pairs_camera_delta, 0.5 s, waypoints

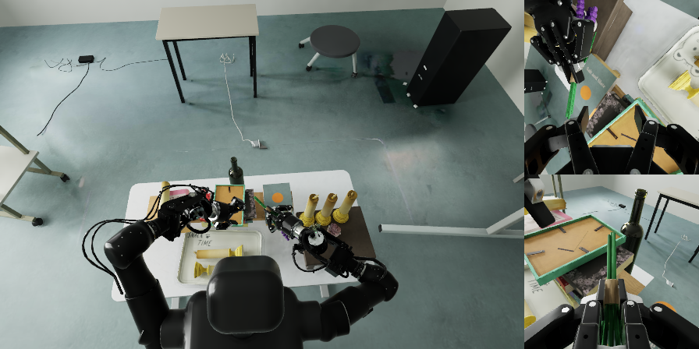R 25 146 1198, -65 -36 67, 67 -68 29, 16. L -84 164 1156, 55 23 81, -59 79 18, 65. Camera 1383, 0 -53 -85

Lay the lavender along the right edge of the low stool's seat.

R: position x=+127 y=-71 z=-69 rotation rx=+1.0 ry=+7.2 rz=+7.9 grip=-16 | L: position x=-59 y=+143 z=+54 rotation rx=-21.8 ry=-17.2 rz=-14.7 grip=+3
